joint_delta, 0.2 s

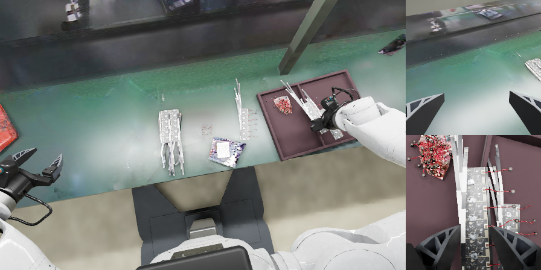R joints 9 -9 -54 -84 77 27 8, 354 -509 64, 30 -2 -95, 29 -95 11, 38. L joints 104 -73 -140 -113 15 37 -81, 359 412 235, 74 -30 -60, -39 -92 -1, 90. Camera 145 -25 958, 25 -4 -97, -18 -98 0

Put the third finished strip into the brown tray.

R498502496540492490524462
